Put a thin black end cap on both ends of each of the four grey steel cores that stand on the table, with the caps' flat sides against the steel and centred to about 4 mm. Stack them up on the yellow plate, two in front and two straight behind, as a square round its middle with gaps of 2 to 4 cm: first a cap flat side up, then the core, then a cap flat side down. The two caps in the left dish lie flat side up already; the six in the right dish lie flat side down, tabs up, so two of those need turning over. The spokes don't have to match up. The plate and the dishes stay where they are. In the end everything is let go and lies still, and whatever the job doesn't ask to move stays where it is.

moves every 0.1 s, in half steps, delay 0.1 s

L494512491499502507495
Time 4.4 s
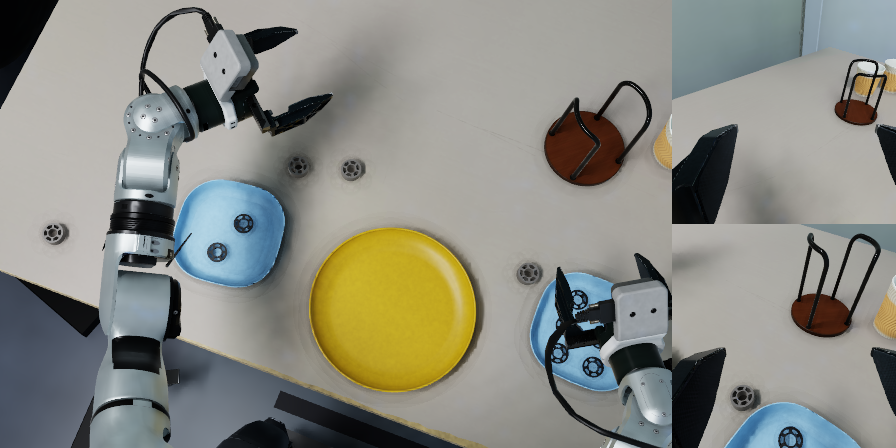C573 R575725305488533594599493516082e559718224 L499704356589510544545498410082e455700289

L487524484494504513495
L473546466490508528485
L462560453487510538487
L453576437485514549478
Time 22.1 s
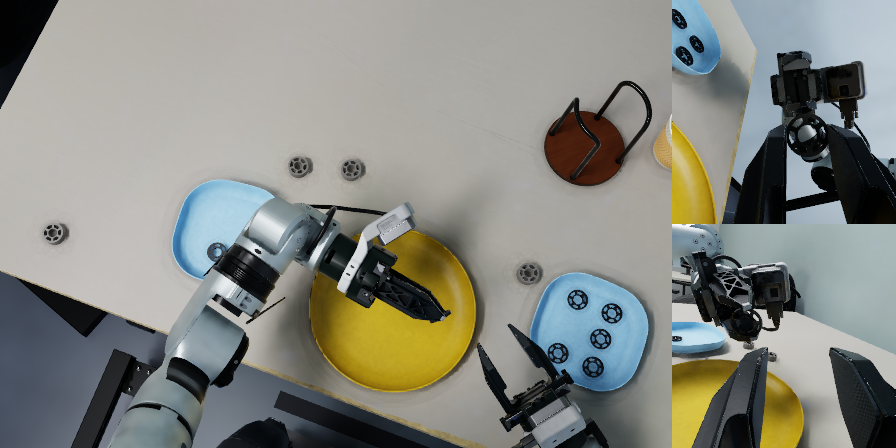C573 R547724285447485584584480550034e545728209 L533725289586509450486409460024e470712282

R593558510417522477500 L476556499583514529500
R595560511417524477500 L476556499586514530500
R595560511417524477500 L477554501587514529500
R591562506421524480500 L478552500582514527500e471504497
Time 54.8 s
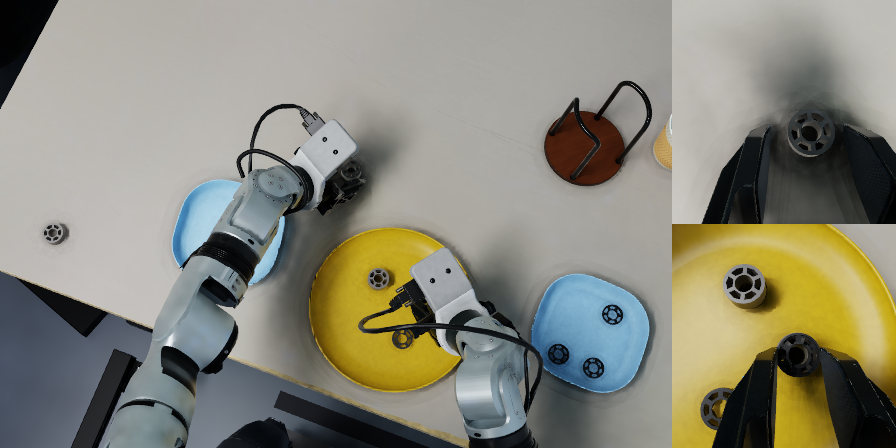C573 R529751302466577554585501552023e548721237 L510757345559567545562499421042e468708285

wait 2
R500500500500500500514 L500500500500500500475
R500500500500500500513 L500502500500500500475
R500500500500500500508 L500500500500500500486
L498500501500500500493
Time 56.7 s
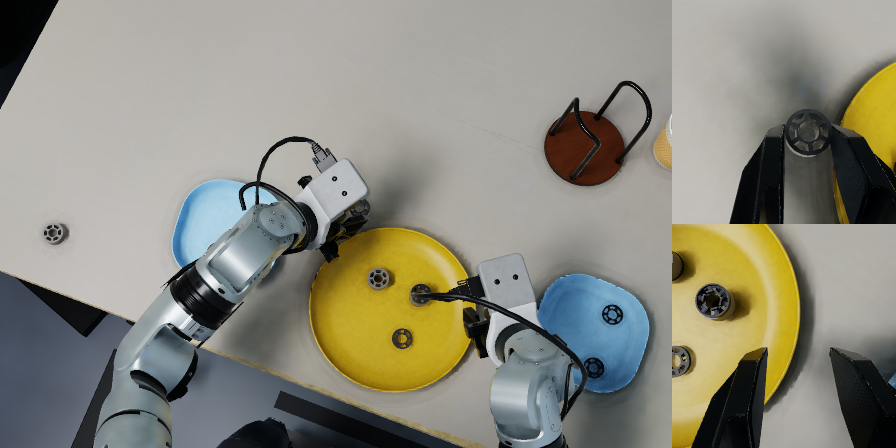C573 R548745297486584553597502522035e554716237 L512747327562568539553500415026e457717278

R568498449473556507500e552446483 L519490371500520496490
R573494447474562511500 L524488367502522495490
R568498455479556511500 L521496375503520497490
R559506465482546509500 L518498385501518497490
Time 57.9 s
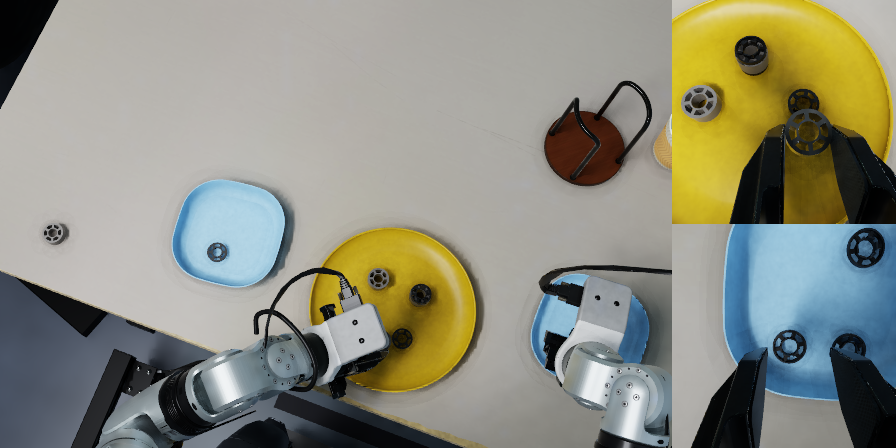C573 R572748285512594532595499468035e564705234 L518748288570567525533501406026e453727261

L498502496
L498502496
hold
hold
hold
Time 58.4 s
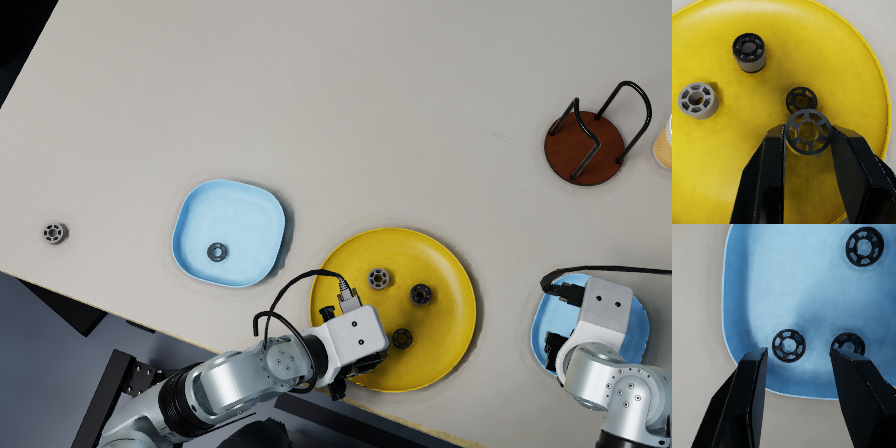C573 R572748284512594531594499467035e564705233 L518748287570567525534500406026e453727261

hold
R500508500 L510500504
R498514501 L520502507
R500522500 L529514512
R496530502 L533524512
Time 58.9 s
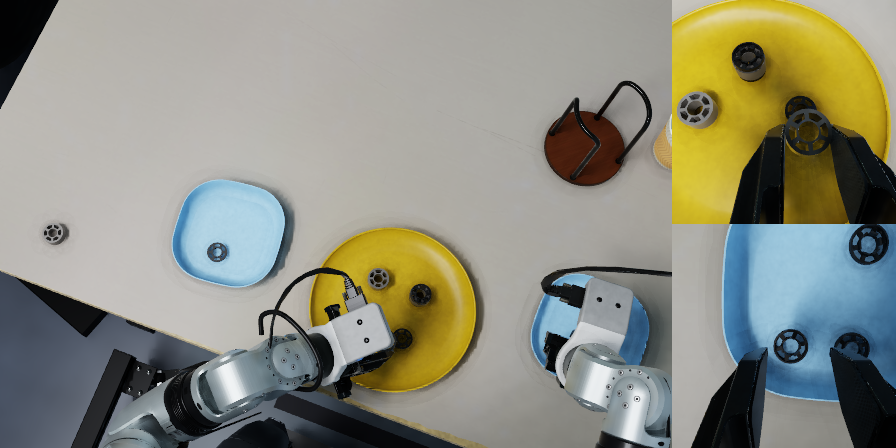C573 R572749284511594532594501466035e564706233 L520748288570567525534500406026e454727261

R498532501 L529530512
R500528504e503498497 L521530509
R500522504e503494497 L511524506
R497516503 L508516503
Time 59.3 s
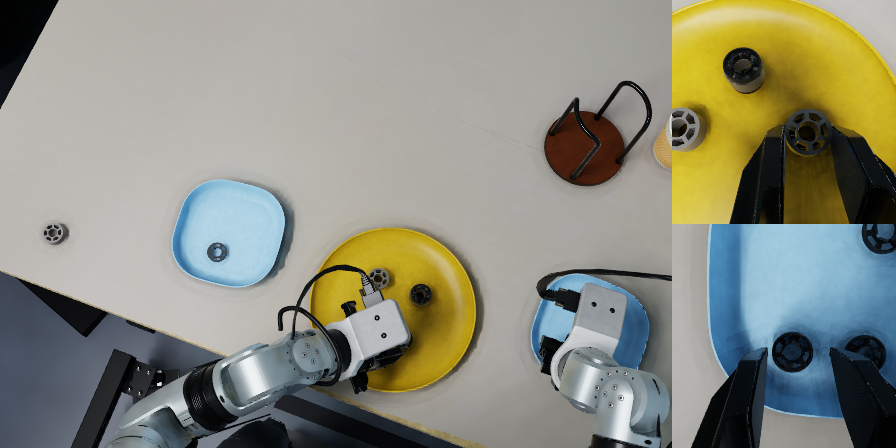C573 R572755284511594531594501466035e564707232 L524753289570567525534500406026e457727262

R497506503 L504508500
L502504499
hold
hold
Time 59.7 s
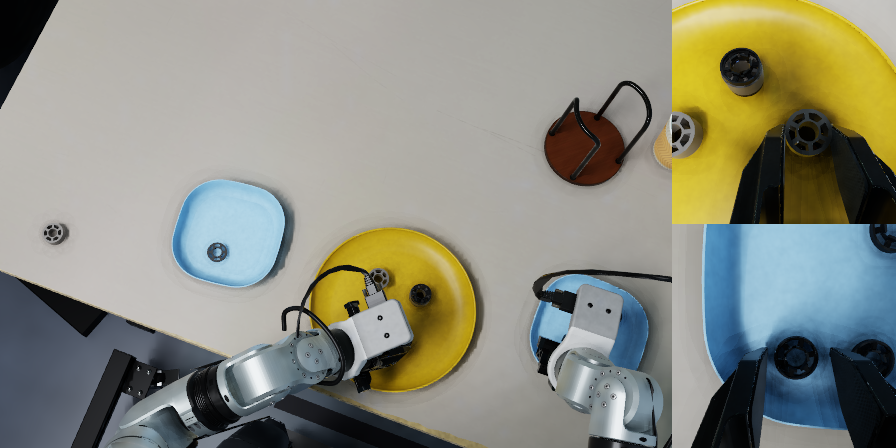C573 R572756284510594531594501466035e564706232 L525754290570567525534500406026e457727262

R501500502499498498481 L500502500498502501514
R501500502499498498481 L500502500498502501514
R501500502499500498490 L500502500500502500510
R500500500500500500493
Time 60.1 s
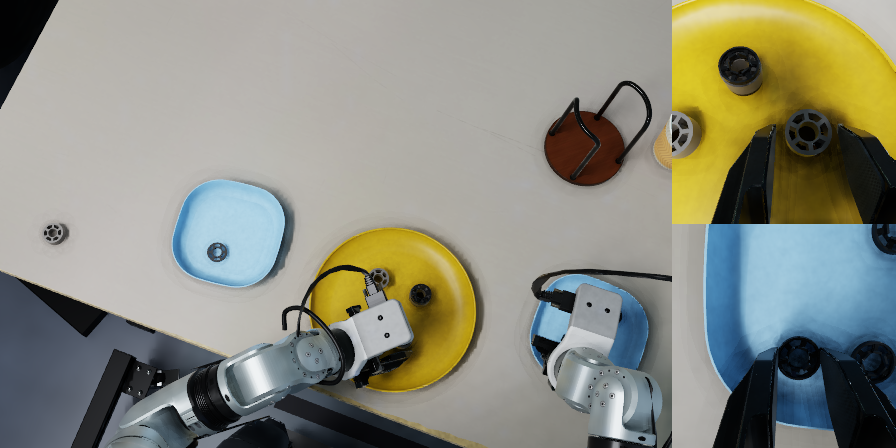C573 R571756284510594531594501467023e564706232 L525754290570567525534500406037e457727262

R500500500500500500493
R498500501500500500493
hold
R498490501 L500494500
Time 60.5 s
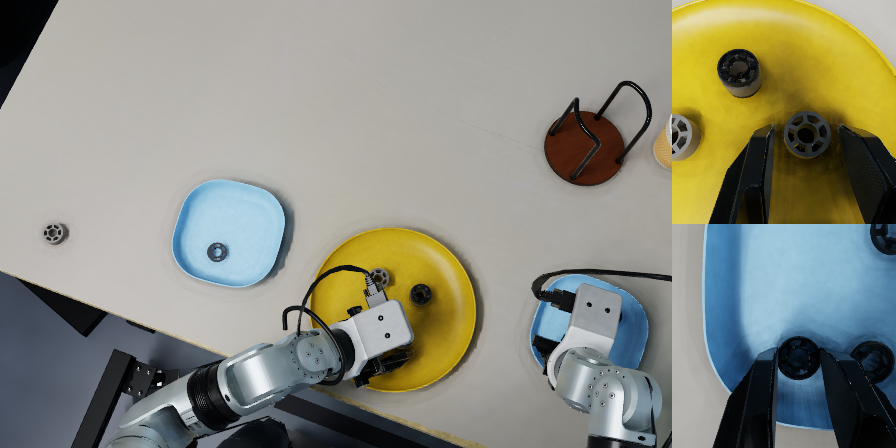C573 R572756284511594531594500467023e564706232 L525754290570567525533500406038e457727262

R500482500 L500488500
R494470502 L498478501
R497460503 L499468503
R486454503503488501490 L486464508498498501500
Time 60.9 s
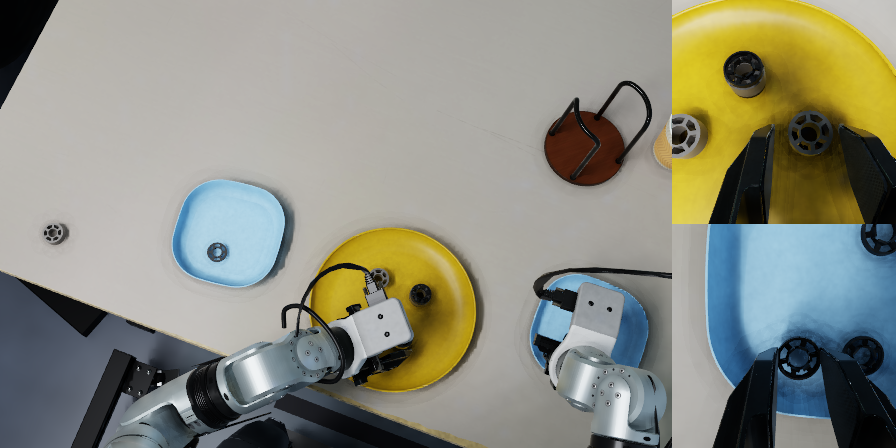C573 R572753284512595530594499467023e564705233 L524752290569567525533501406038e457727263

R476454503503476501490 L472464511496498502500
R458462504501458502490 L449470523496500506500
R448472504501448502490 L431476532495500509500
R440486501500434500490e510468503 L416484543494500511500
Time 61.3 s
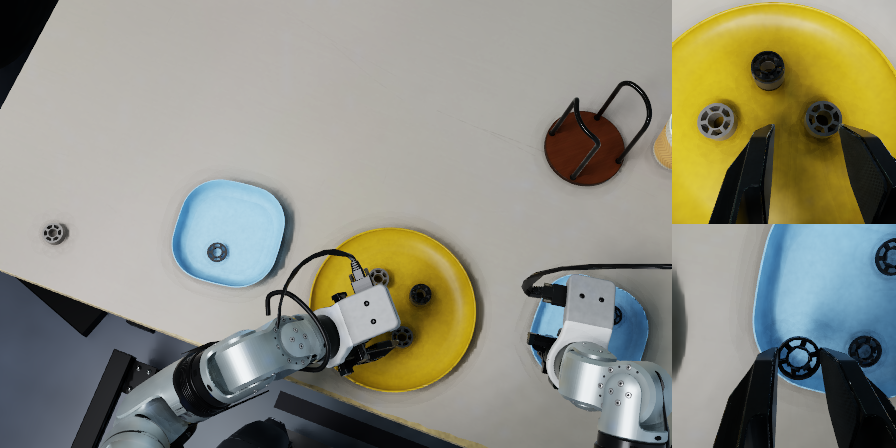C573 R567746285505594533599501483023e565702233 L518747293567570524534500406038e455725266

R435494500499428498490e513460501 L408486546494500511500
R429502501498422496490 L400490551494498511500
R418510501497418499504 L401492553493498509500
R424510499499418498500 L399498554493498509500e421430508
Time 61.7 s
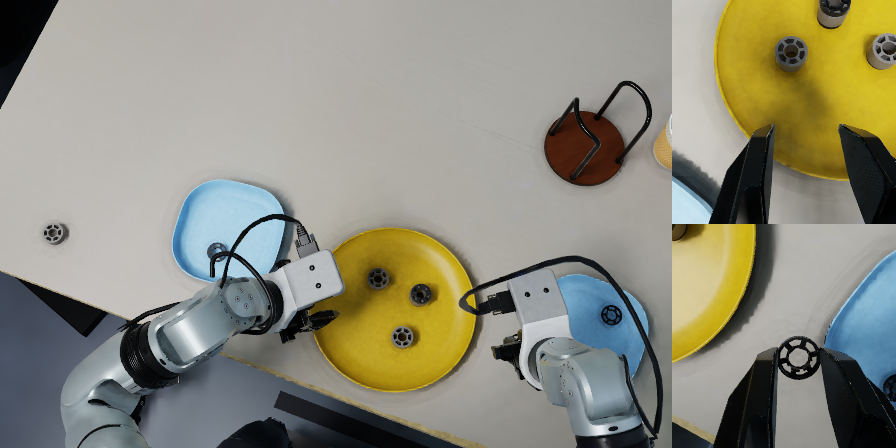C573 R554744286490594532596501527023e567696235 L501746301560577522533501406038e442717271

R426512500499418498490 L401498555493498509500e432430504
R430514498499422498490 L409500552495498509500
R435514500499426498490 L414502550495498509500
R442514500499436498490 L420504548497498508500
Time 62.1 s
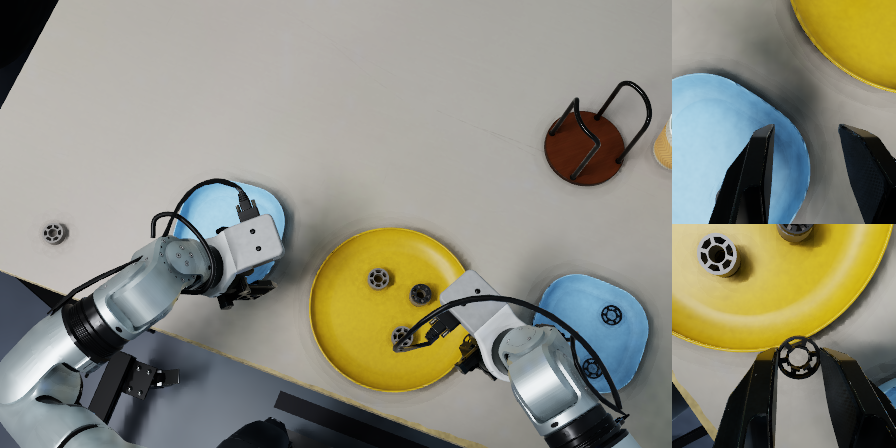C573 R541745286476594524573501569023e566691238 L483747310554582518533499406038e431706272

R450512503501444497490 L424506546499498509500
R462510502502458499504 L438506538501498508500
R470508506502466499500 L446506533501496508500
R483506507502480499490 L460502525502496506500
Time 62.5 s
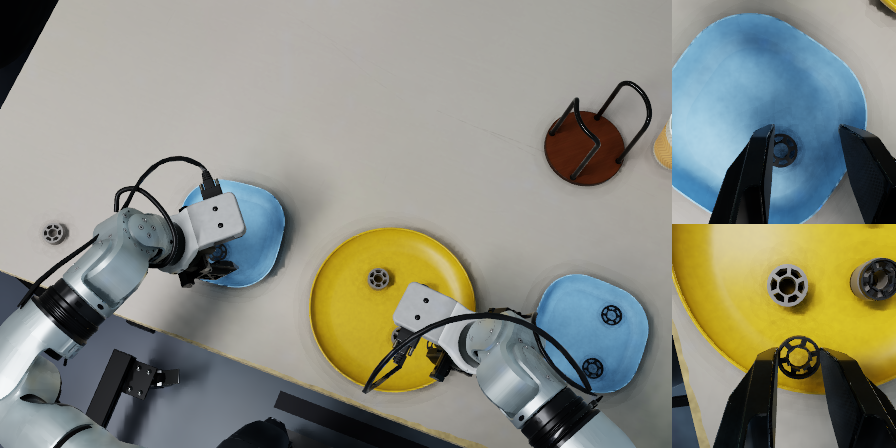C573 R532747286469594514546502589023e564690242 L472749315550585515533497405038e428701272

R492504507502488499490 L472496522503496503500
R500500506 L483494518
R501498508502498499504 L486494514
R501498508 L488490513
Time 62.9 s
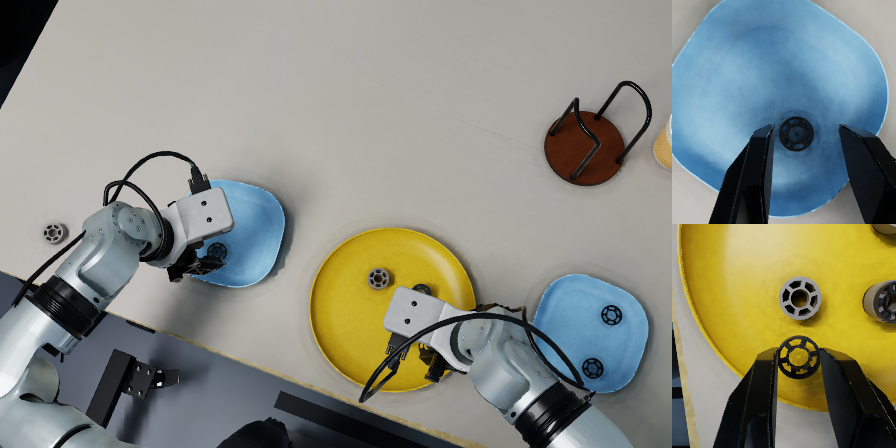C573 R530748286468594511539502592023e563691244 L469750317549586514533497406038e428701272

R501498508502500499490 L490490513
R500496506 L490490513
R500496506503500501504 L490492513
R502498504 L492492512
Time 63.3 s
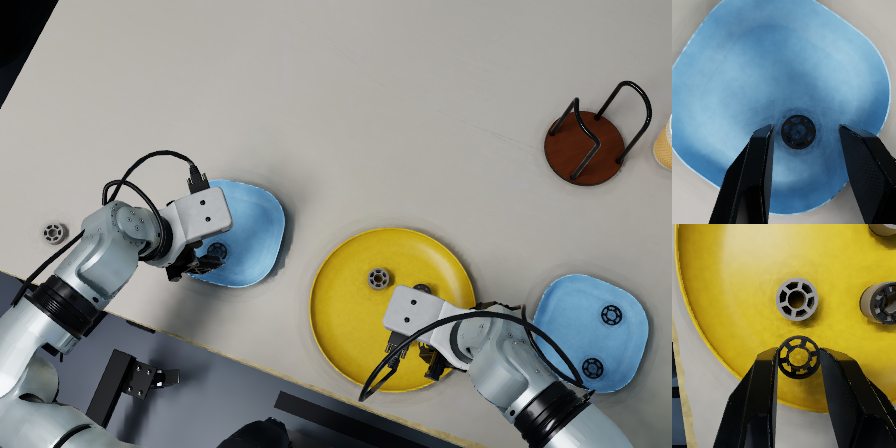C573 R530748286469594512539501592023e562691244 L468750317549586515533497406038e428700272

R501498502501500502490 L495494509
L498496505
R502500499500502500504
hold
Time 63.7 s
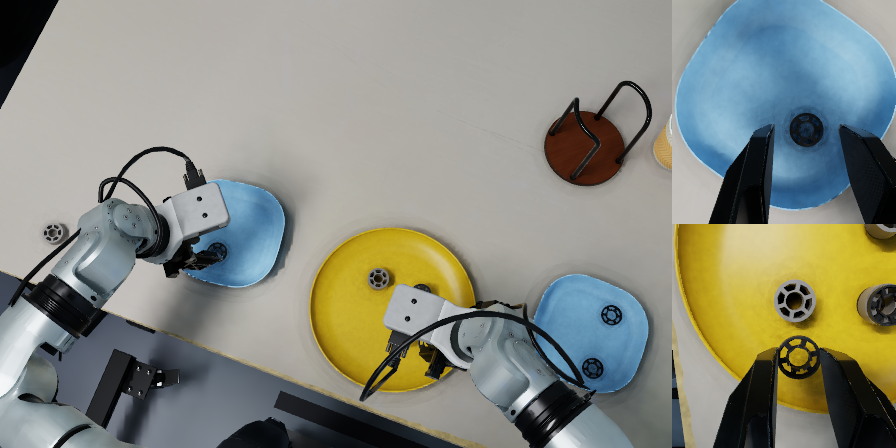C573 R530748286468594512538501592023e562691244 L468749318549586516534499406038e427700272

R500500500500500500490
hold
R499502498498500501504
R488502503 L500504500
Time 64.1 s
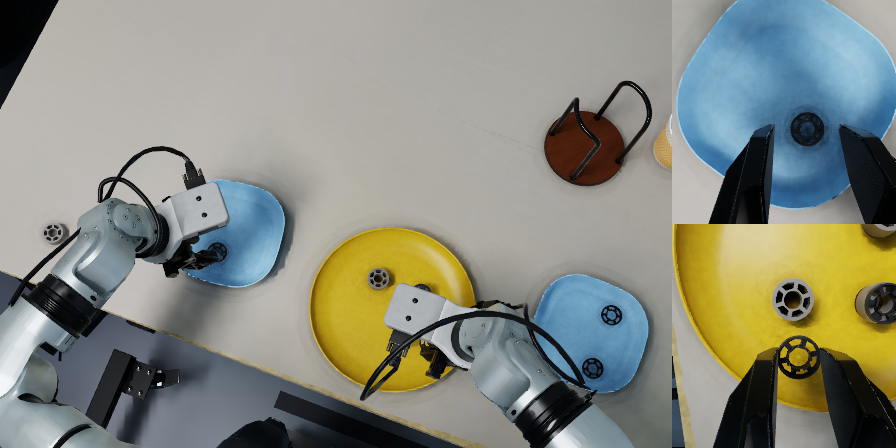C573 R530748287468594512539501592023e562691244 L468749318549586517534499406038e428700272

R479502506500500500490 L502510499
R470506510 L501520497
R465508514 L502530495
R470512512500500500504 L501536493
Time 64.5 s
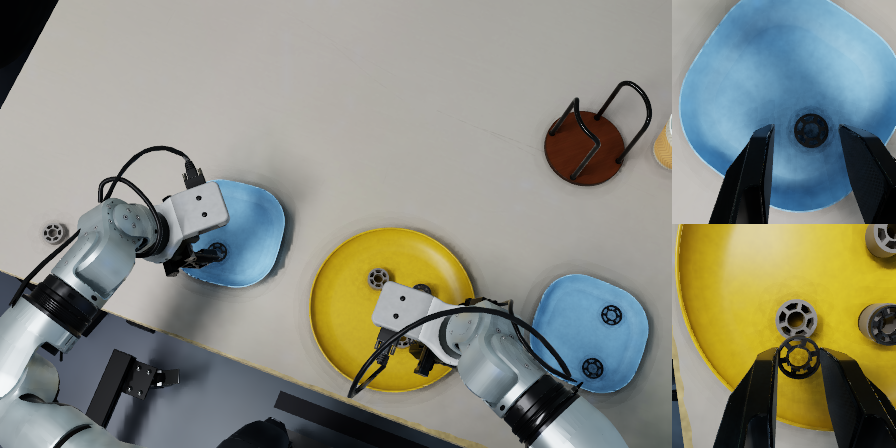C573 R526749288468594512538501593023e561692246 L468750319549586518534500406038e428701272

R480512508 L501536493
R491510504498502501490 L501530493
R496508502 L501524493
R500506500500502500504 L501516493
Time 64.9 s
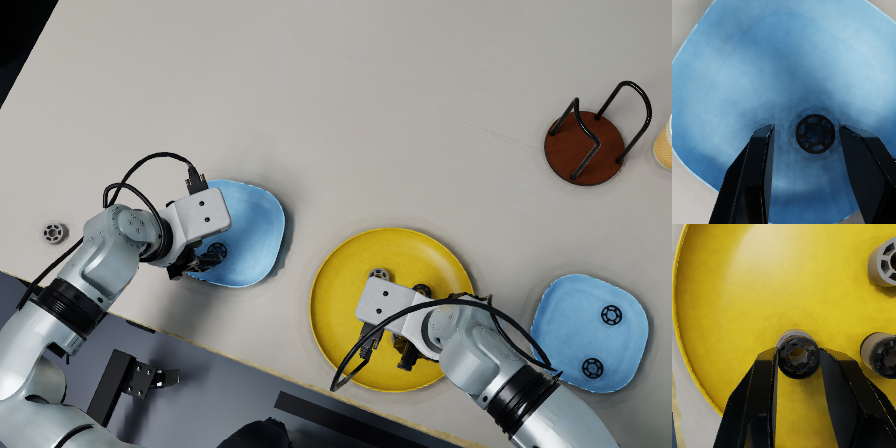C573 R523751289468594512538501592023e558693249 L468754319549586518534500406038e429703271

R497504499 L501512493
R497502497500498500490 L503508492
R497500497 L503508492
R497500497498498501504 L503508492
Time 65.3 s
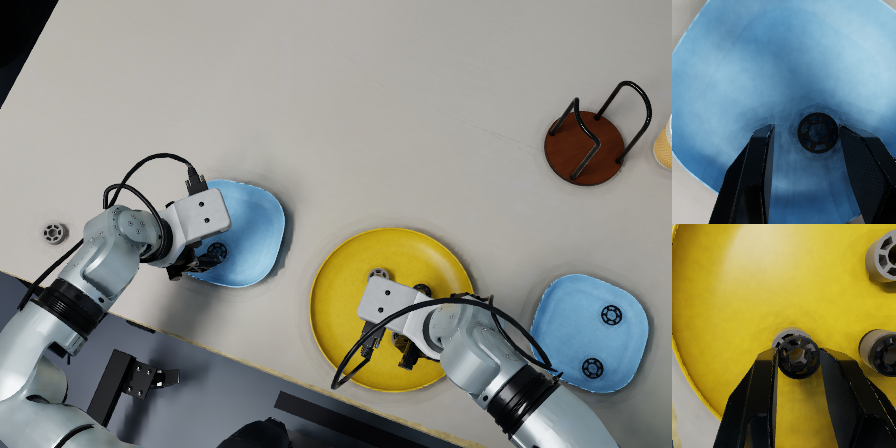C573 R524751289469594513539501592023e558694249 L467755319548586518535500406038e429703271

R497500497 L503508492
R497500499500500500490 L501506493
L502504495
R497500499500500500504 L503502497
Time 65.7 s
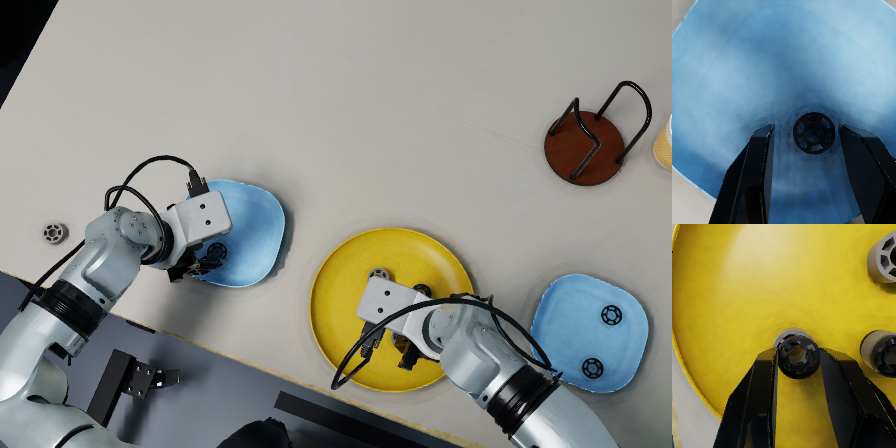C573 R523751289469594512539501592023e558694249 L467756318548586517534499406038e429704271

hold
R498500501500500500490
hold
R501500502500500500504
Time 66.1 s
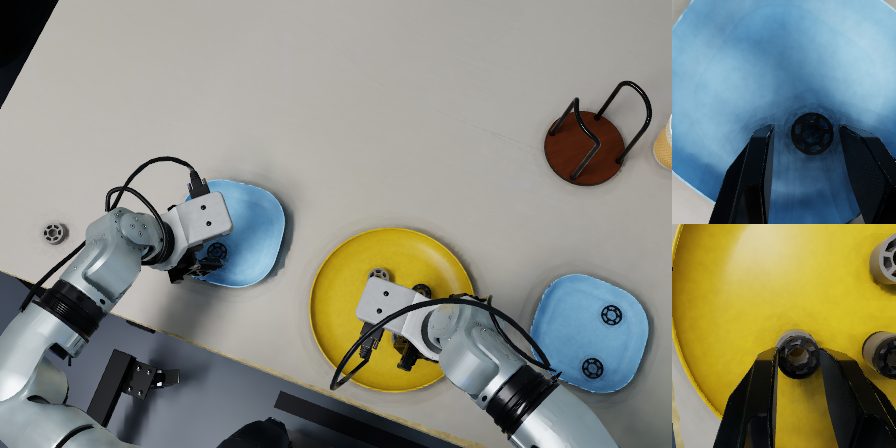C573 R523751289468594512539501592023e558694249 L468756318548586517534499406038e429704271

hold
R503500501500500500490
R501500502500500500514 L500500500500500500479
R501500502500500500514 L500500500500500500478
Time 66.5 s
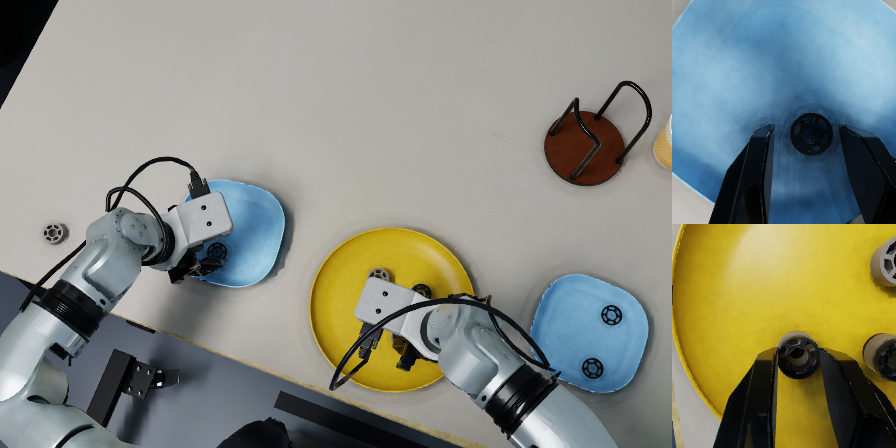C573 R523751289468594512539501592025e558694249 L468756318548586517534499406034e429704271

R503500501500500500508 L500500500500500500488
L500500500500500500494
L500500500500500500494
L500500500500500500494
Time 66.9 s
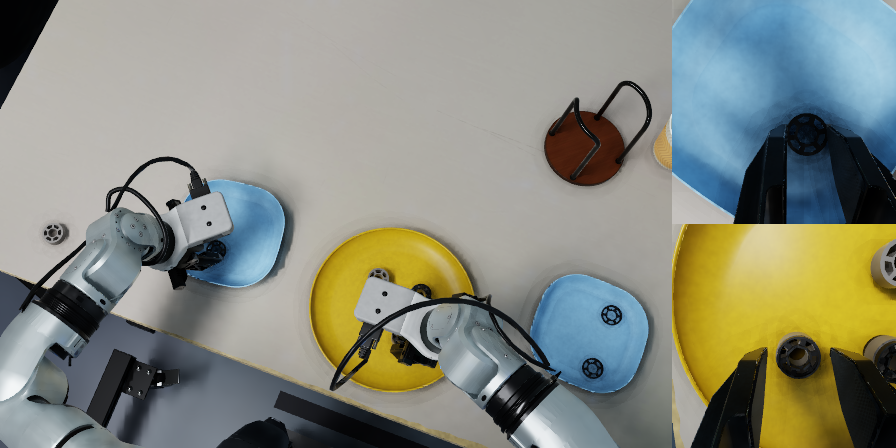C573 R523751289468594512538501592035e558694249 L468756318548586517534499406023e429704271

R502496499 L500492500500500500504
R502492499 L500484500
R509484501502508499500 L499470503
R515478500502514499500 L499460503
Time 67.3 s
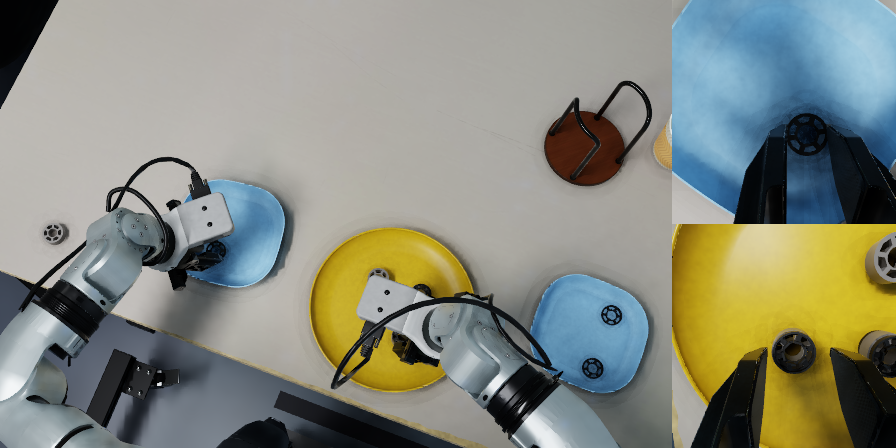C573 R524751289469594513540501592035e558693248 L468755318548586516534499406023e429703271

R529472503505528502500 L510454498502502499500
R543472504508538503500 L519452494502504499500
R559478506510552504500 L533460486500506500500
R569486504513562506500 L541470479499508498500
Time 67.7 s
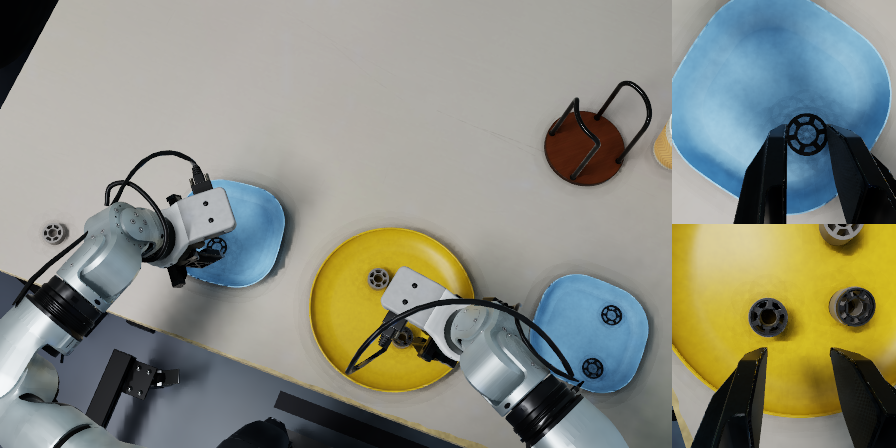C573 R531746290472594522557498582035e562692245 L470748317548586516532500405023e428700272

R581490508515572505500 L551482471499510498500
R588490510515576505500 L557490466500512500500
R592490514517580506500 L566494460500514500500
R601490515519584505500 L567498458500516500500
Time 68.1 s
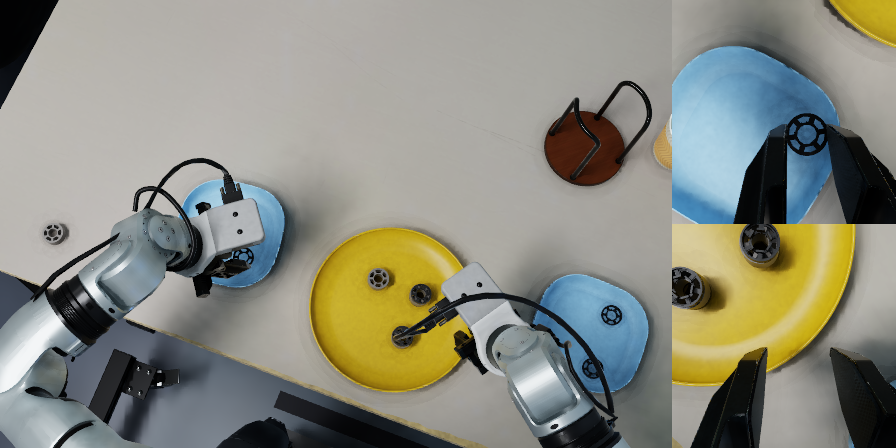C573 R545746291484591539586493550035e565697237 L479745312549586513526500403023e430701274

R605492514519586505500 L566502456498516501500
R603492514519586505500 L567504458498516501500
R598496514517582506500 L563506459499514503500
R595500511517578504500 L561508460499514503500
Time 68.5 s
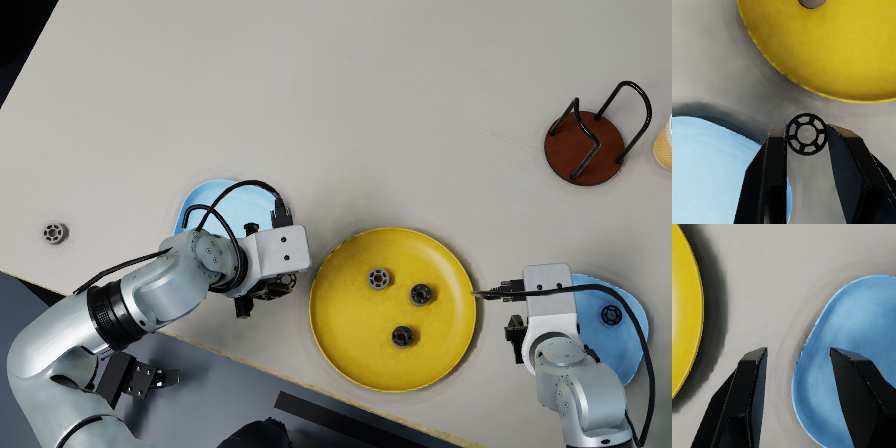C573 R564746294507586551600492500035e565705232 L492745305551586508516499401023e436705278

R588504510515572505500 L554510463499512503500
R580506506513566506500 L551510466501512502500
R571508504510556504500 L543510472501510502500
R561510501510548503500 L539508478501510502500
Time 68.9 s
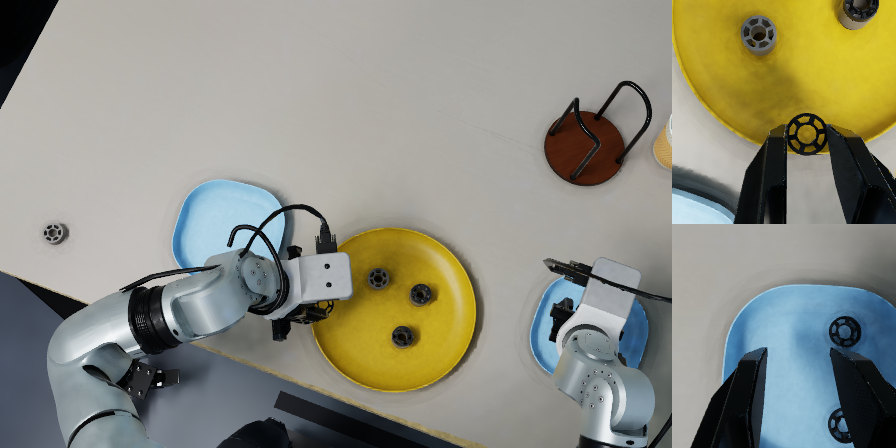C573 R578747296527581551591496458035e562709233 L502746297551586502508498400023e444709280

R548508502506538500500 L529508486503506503500
R540506503506530498500 L524508490503504503500
R527504502504520498500 L515508494
R516502502504512498500 L510504498
